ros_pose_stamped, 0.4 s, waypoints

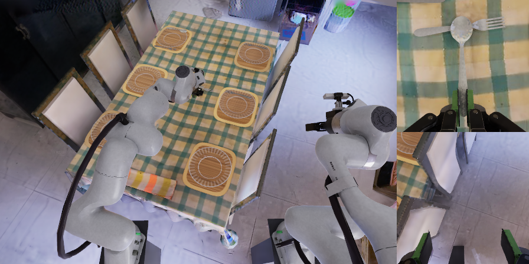R 349 -440 400, 48 0 -88, 3 -100 2, 88. L 790 62 76, 36 -14 -92, -37 -93 0, 11. Camera -150 35 1225, 51 0 -86, -1 -100 -1
right_pose: {position: {x: 0.3495, y: -0.4402, z: 0.4000}, orientation: {x: 0.969, y: 0.017, z: 0.245, w: 0.006}}
right_gripper: {position: 0.0876}
left_pose: {position: {x: 0.7905, y: 0.0615, z: 0.0763}, orientation: {x: 0.963, y: -0.184, z: 0.192, w: 0.036}}
left_gripper: {position: 0.0114}

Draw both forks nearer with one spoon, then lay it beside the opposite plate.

left_pose: {position: {x: 0.7120, y: 0.0882, z: 0.0810}, orientation: {x: 0.971, y: -0.186, z: 0.149, w: 0.029}}
left_gripper: {position: 0.0000}
